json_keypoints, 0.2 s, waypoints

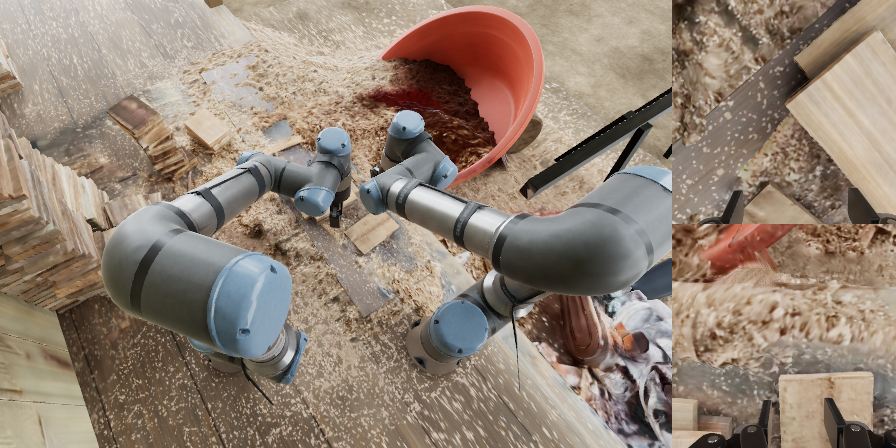R 405 -145 74, -2 3 -100, -78 -62 0, 41. L 349 -6 79, -1 -6 -100, 99 -11 0, 78. Camera -181 16 984, 48 -2 -88, 1 -100 2
{"right": {"points": [407.9, -148.8, 193.8, 429.0, -126.0, 73.9, 381.0, -164.0, 73.8]}, "left": {"points": [349.9, 1.7, 198.7, 397.6, -11.2, 79.0, 300.7, -0.3, 78.9]}}

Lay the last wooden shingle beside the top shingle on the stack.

{"right": {"points": [398.8, -160.1, 194.8, 419.5, -136.9, 74.9, 372.1, -175.6, 74.8]}, "left": {"points": [338.6, -10.6, 197.8, 386.7, -23.9, 78.2, 289.5, -13.3, 77.9]}}
